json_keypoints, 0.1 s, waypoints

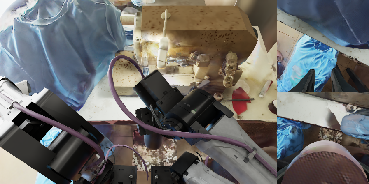R 143 -32 210, 40 15 -90, 29 -96 -3, 71. L 178 374 137, 29 16 -94, 49 -87 0, 22. Camera -80 0 714, 52 4 -85, 3 -100 -2
{"right": {"points": [94.2, -50.1, 317.8, 129.6, 11.8, 211.0, 155.9, -75.7, 208.1]}, "left": {"points": [143.8, 355.2, 250.4, 188.6, 356.2, 137.1, 168.1, 392.6, 137.0]}}

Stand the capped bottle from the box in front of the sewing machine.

{"right": {"points": [106.4, -25.3, 332.1, 155.6, 20.5, 227.5, 170.8, -43.1, 227.2]}, "left": {"points": [145.3, 355.0, 250.9, 189.5, 355.9, 137.3, 168.6, 392.9, 137.4]}}
